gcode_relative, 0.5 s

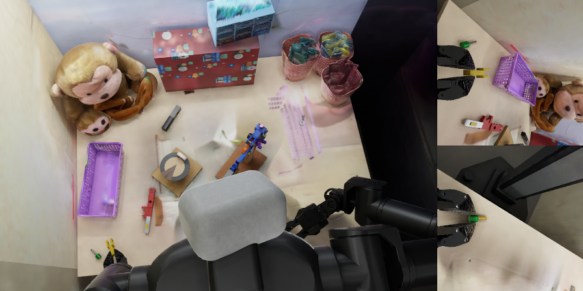R 125 -197 15, -28 56 -78, 90 44 -1, 13. L 133 365 52, 86 28 -43, 31 -95 1, 10. Camera 6 15 1266, 35 -2 -93, -10 -99 -2

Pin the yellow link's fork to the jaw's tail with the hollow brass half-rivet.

T1 G91 G1 X0.0 Y0.0 Z0.0 A0.0 B0.0 C0.0 S0.0
T2 G91 G1 X29.7 Y-35.4 Z36.7 A-0.1 B-11.6 C-10.9 S0.0
